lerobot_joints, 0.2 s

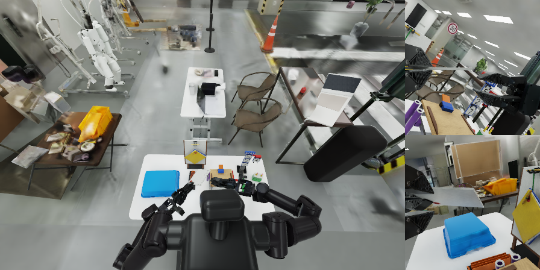R joints -34 -62 69 -110 -141 21 5, 367 -20 324, 29 91 -29, -22 -23 -95, 26. L joints 25 33 -7 -98 -38 -41 8, 353 125 302, 73 -68 1, -38 -43 -82, 4. Camera -81 67 1420, 62 -1 -79, 1 -100 2
{"right_j1.pos": -33.5, "right_j2.pos": -62.4, "right_j3.pos": 68.5, "right_j4.pos": -110.1, "right_j5.pos": -141.0, "right_j6.pos": 20.5, "right_j7.pos": 5.2, "right_grip.pos": 25, "left_j1.pos": 25.0, "left_j2.pos": 33.4, "left_j3.pos": -6.7, "left_j4.pos": -97.7, "left_j5.pos": -38.2, "left_j6.pos": -41.4, "left_j7.pos": 8.0, "left_grip.pos": 4}

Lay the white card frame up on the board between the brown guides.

{"right_j1.pos": -36.3, "right_j2.pos": -60.4, "right_j3.pos": 68.4, "right_j4.pos": -107.5, "right_j5.pos": -142.4, "right_j6.pos": 24.5, "right_j7.pos": 2.7, "right_grip.pos": 25, "left_j1.pos": 26.0, "left_j2.pos": 33.0, "left_j3.pos": -4.7, "left_j4.pos": -100.1, "left_j5.pos": -46.7, "left_j6.pos": -39.4, "left_j7.pos": 11.6, "left_grip.pos": 0}
